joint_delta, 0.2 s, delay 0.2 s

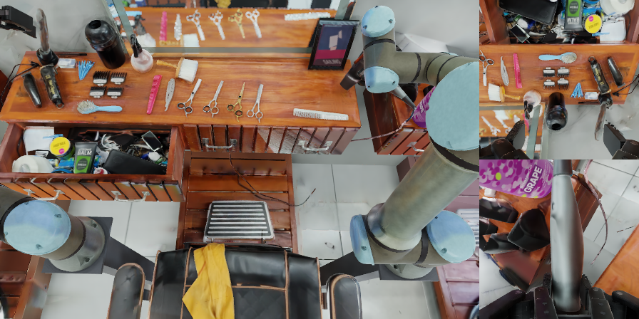R joints 91 -78 118 -147 -116 -31, 554 -445 135, 26 -43 -87, -41 76 -50, 35. L joints 72 -126 112 -104 -82 -15, 382 521 423, 48 -1 -88, 1 100 0, 88. Camera -162 24 925, 44 -1 -90, 2 -100 2

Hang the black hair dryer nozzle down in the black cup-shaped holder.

R564571473488326663465
